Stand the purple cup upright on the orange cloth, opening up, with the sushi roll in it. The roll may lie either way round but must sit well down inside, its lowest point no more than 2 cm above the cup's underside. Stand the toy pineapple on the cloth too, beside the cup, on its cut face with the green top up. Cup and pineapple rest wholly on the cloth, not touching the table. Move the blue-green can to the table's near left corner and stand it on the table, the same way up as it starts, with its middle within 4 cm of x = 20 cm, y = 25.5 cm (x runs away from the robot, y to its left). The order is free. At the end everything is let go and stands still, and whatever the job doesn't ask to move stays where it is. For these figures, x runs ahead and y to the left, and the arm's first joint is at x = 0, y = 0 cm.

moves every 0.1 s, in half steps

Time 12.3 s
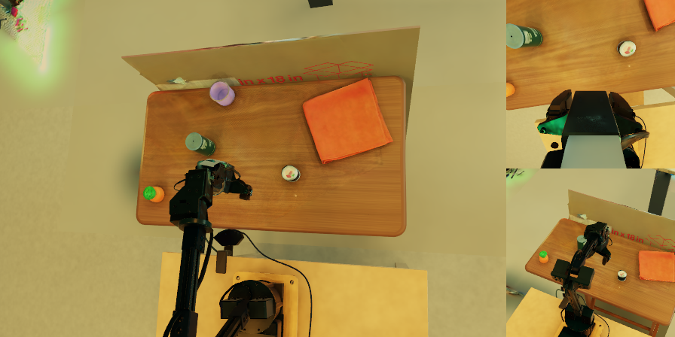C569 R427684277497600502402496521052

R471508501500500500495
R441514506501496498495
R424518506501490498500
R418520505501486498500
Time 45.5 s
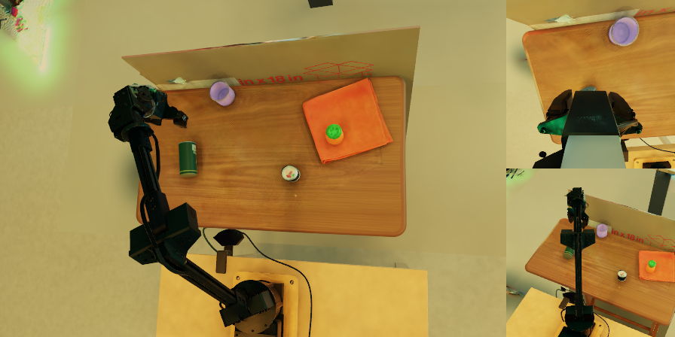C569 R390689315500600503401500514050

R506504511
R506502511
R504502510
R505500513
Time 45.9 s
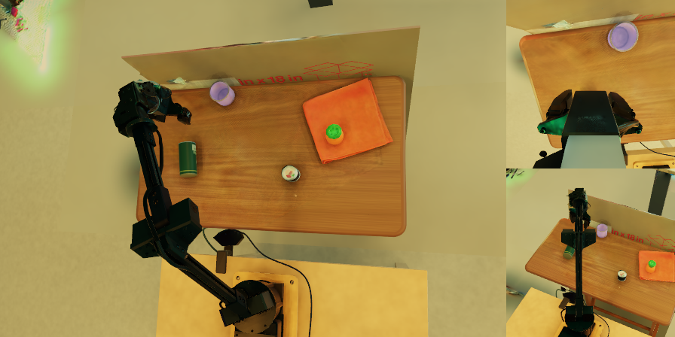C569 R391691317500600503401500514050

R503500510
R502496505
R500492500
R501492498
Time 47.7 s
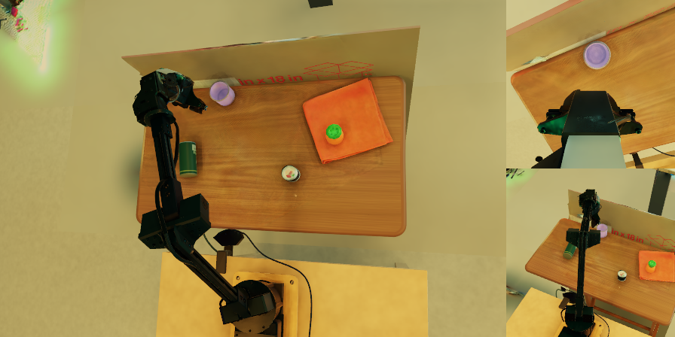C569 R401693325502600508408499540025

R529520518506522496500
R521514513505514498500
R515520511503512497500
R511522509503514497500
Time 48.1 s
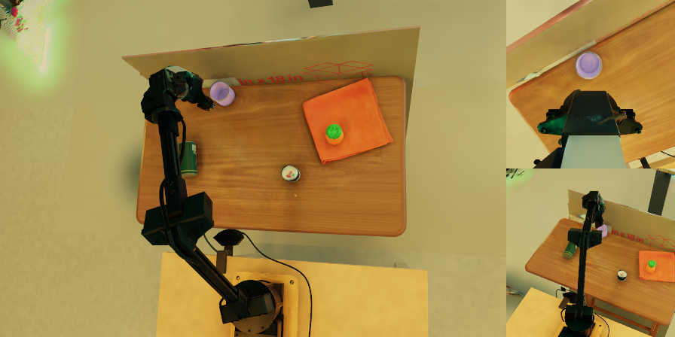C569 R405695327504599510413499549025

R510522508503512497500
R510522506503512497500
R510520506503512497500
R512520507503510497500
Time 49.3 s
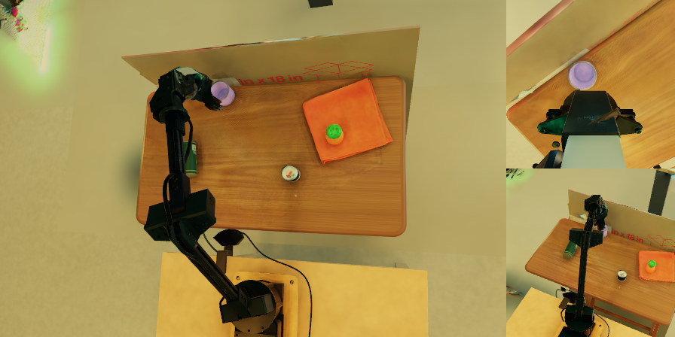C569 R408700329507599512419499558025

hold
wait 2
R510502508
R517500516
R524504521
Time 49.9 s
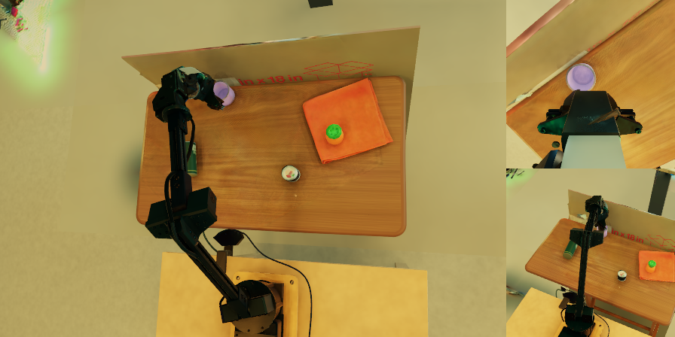C569 R410701330507599511419499559025

R526506521
R520514515
R513524510
R507528505
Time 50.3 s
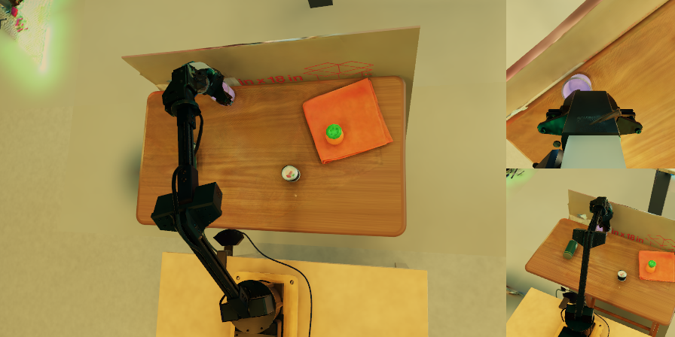C569 R413704333508599511420499560025

R503524503
R502518501
R501512503
R503516499
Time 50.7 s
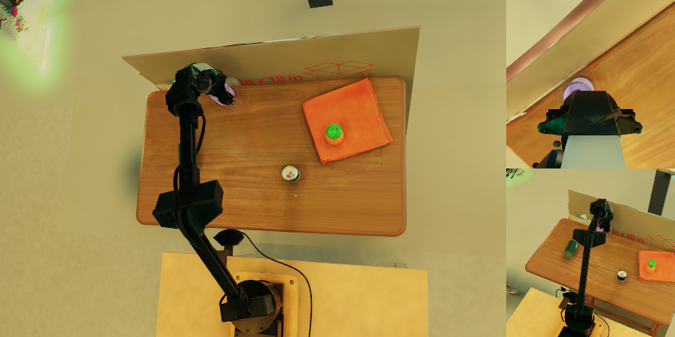C569 R413707334507599512420498560025

R501518498
R501516498
R502510501
R502508501
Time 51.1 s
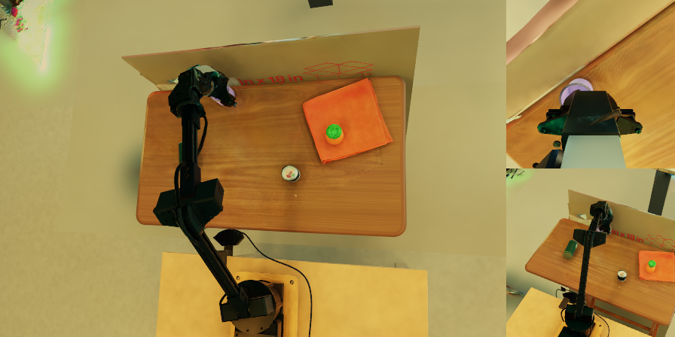C569 R413710334507599512420499560025

R502508501
R502504501500500500474
R503502499500500500474
R503500499498498499488
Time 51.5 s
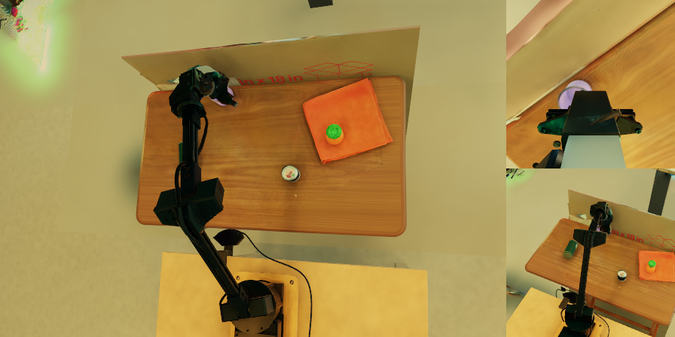C569 R413710334507599512420498560007

R502500501498498499493
R500500500499500502493
R501500498500500500493
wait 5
R507474499
R512446498
R535446495500496500493
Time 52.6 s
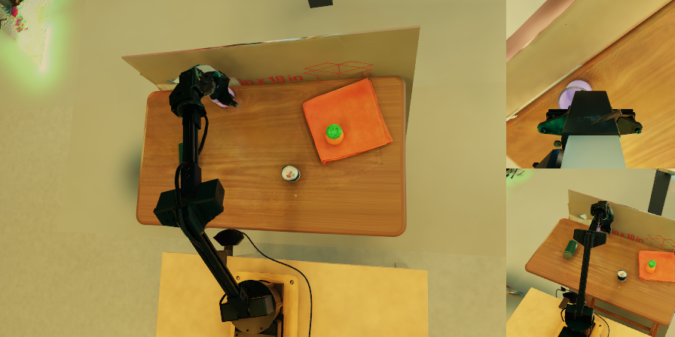C569 R415708333508599510419500558007

R552450493502492501493
R566462492502492501493
R574476487500492500493
R574484487499492502493
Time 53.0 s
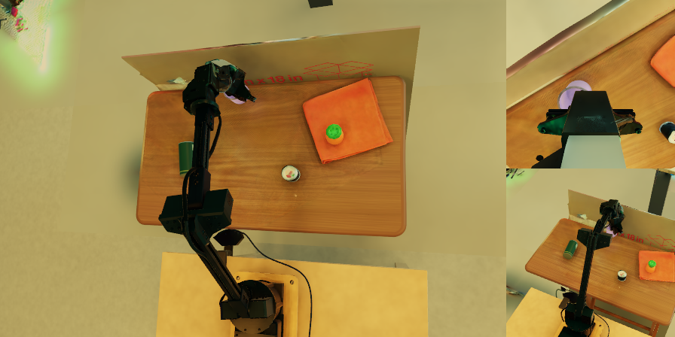C569 R427702331508599511414501551007

R574486489501492503493
R571488490504494502493
R573492491504494502493
R571492490501492503493
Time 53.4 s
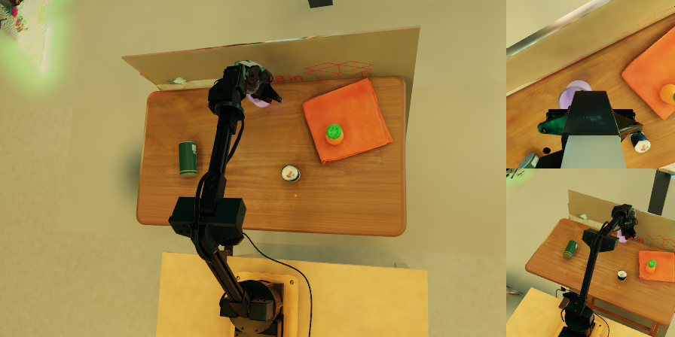C569 R441701328507599511410502544007

R573492491504492502493
R573494491504492502493
R573492491504494502493
R573492491504494502493
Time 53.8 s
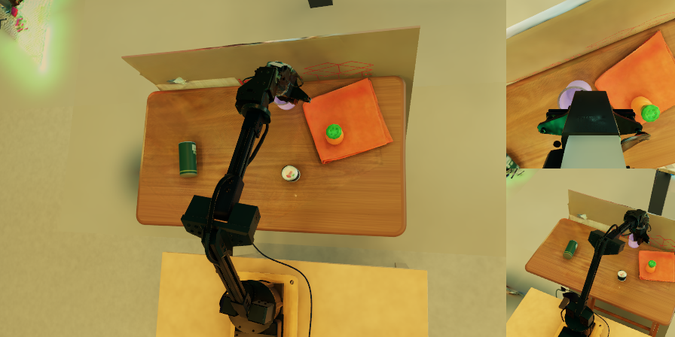C569 R454701326506599511407501537007

R573494491504492502493
R573494491504492502493
R572496493502492501493
R572494493504494500493
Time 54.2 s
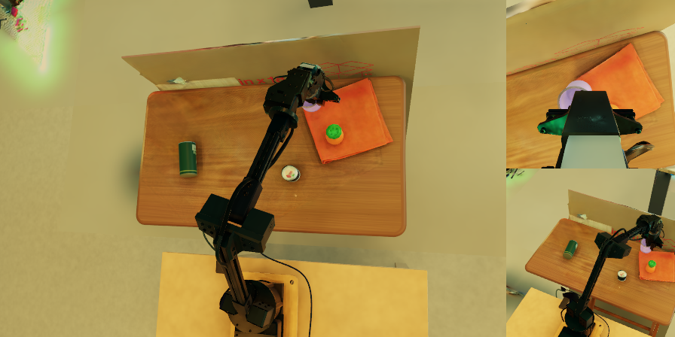C569 R468700324505599513404501529007

R573500491504494502493
R545500495
R540502497502498501493
R538504496499494502493
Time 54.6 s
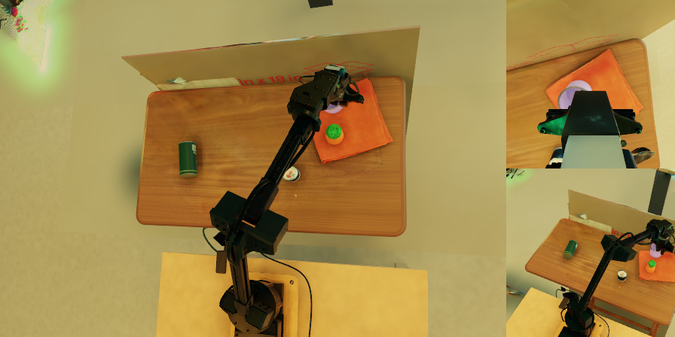C569 R477701323505599515403501526007

R538506496499494502493
R526504495
R514510497
R504514500
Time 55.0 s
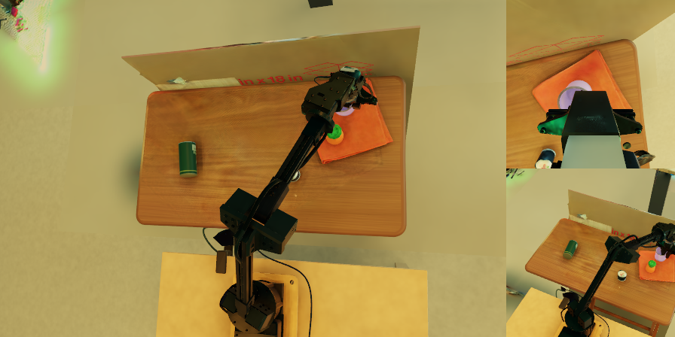C569 R483703321504599513403501523007

R506516502
R506514502
R506512502
R505512504
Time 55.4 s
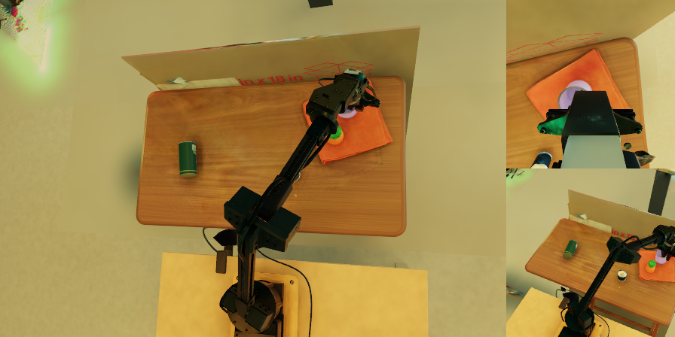C569 R484706321504599513403501523007

R505510504
R503508503
R500506504
R500502506502500501516
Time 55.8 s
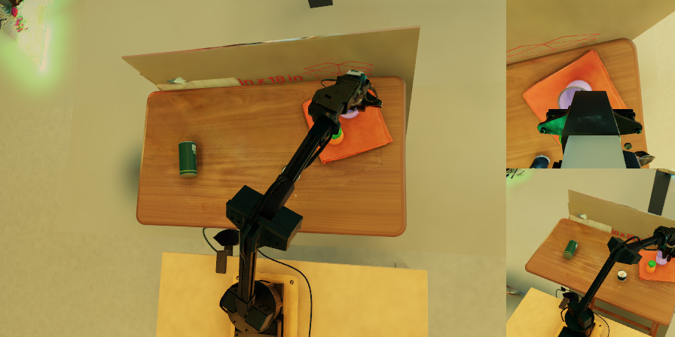C569 R485708321504599513403501523008

R498500504502500501516
R498500504502500501513
R500496506
R498498506
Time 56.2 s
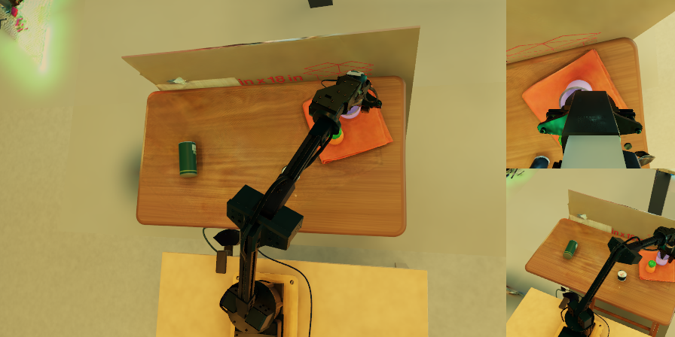C569 R484708321503599513403500523022

R498498504
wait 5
R500472500
R500444500
R492430493
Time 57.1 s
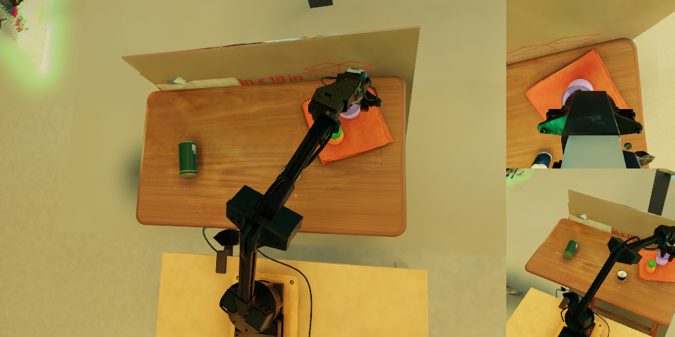C569 R484704321503599513403500523022

R486428488500500500500
R468450472497500501525
R453478457495500502525
R443492450493500501514
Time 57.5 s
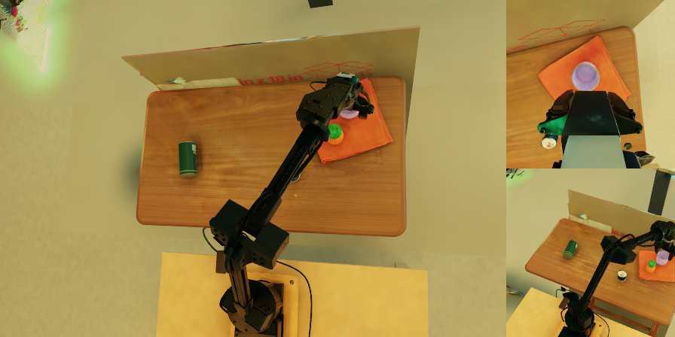C569 R480697314501599510403499524046

R442498452
R438498457498498499500
R438500457498498499500
R440504456496498498500
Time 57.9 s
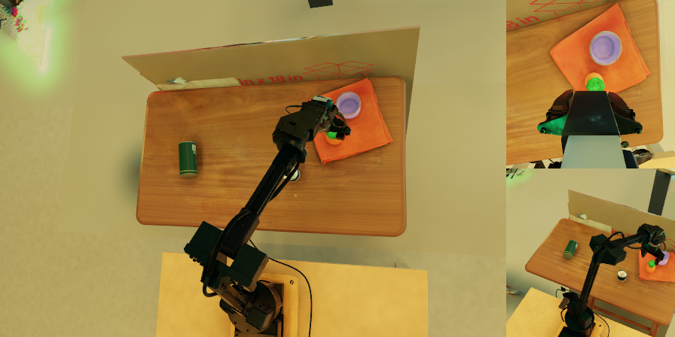C569 R469698305500600508403498524047

R440506456496498500500
R440508456
R442508457496498498500
R463502474
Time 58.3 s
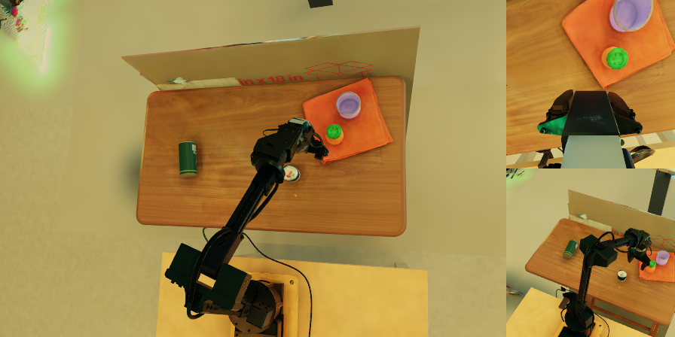C569 R459701297499600505403498525047

R466502477
R467508476498498499500
R464508472
R476502484
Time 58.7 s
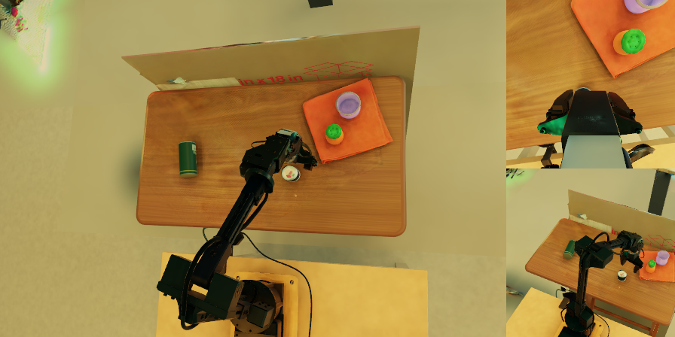C569 R453702292498600504403498524047

R481504488
R483510489499498497500
R481512488
R484508491
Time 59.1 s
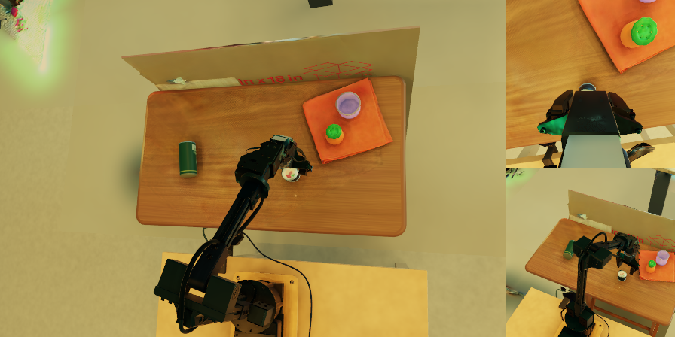C569 R451704291499600503403498524047

R487506490
R487506490498498499500
R487506490
R490506494
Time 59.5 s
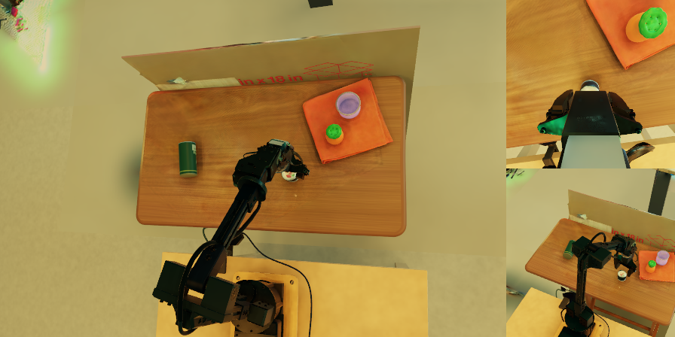C569 R449706289498600503403498524047

R491502496
R494498498
R496498498
hold
hold
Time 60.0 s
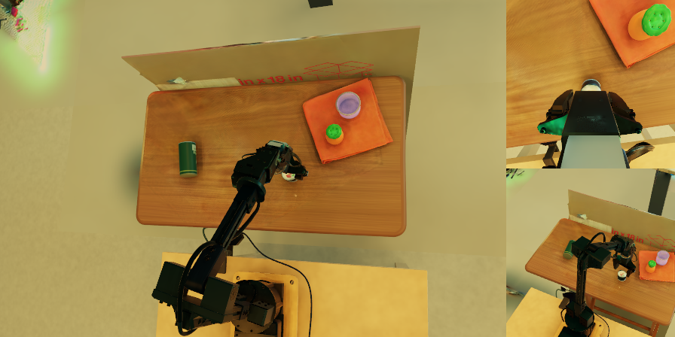C569 R448706289498600502403498524047

hold
hold
hold
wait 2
R500506500
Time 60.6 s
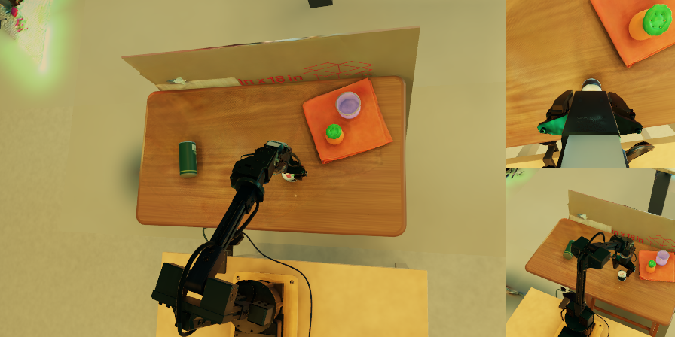C569 R448706288499600503403498523047

R501512498
R502516496
R501512498
R500512500
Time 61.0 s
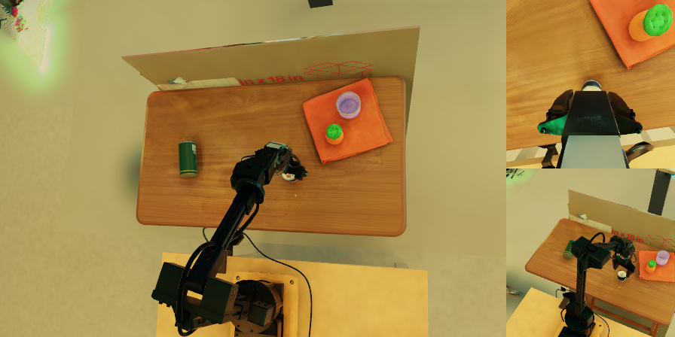C569 R448707289499600504403498523047

R501516498
R501518498
R501520498
R501520498
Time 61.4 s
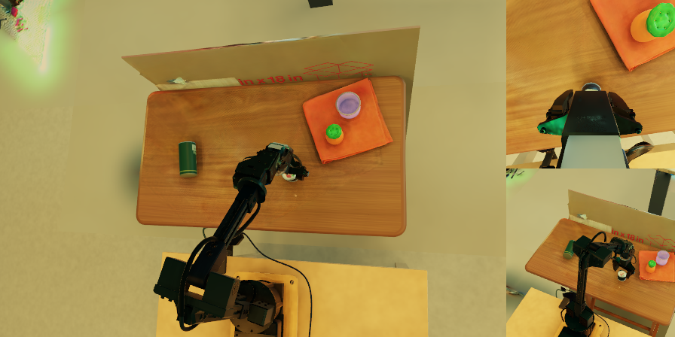C569 R448710289500600505403499523047

R501520498
R502520496
R500516496
R501514498
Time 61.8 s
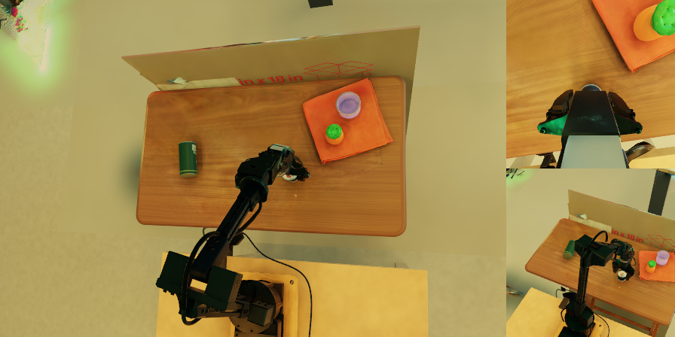C569 R448712289500600504403499523047

R501510498497500501460
R499506497497500501460
R501504498497500501467
R501504498497500501469
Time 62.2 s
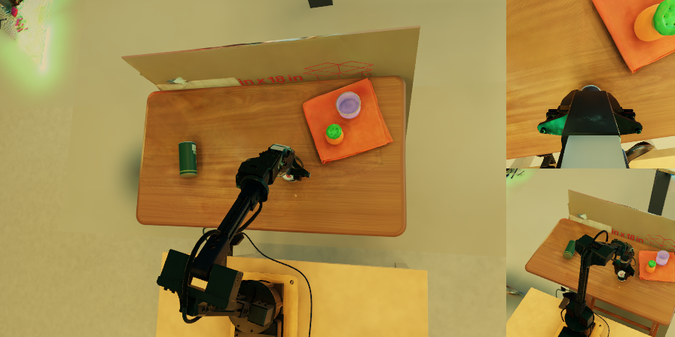C569 R448713289500600504403499523031

R501504498498500499470
R501504498498500499470
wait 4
R506474502
R510444508
R520432519
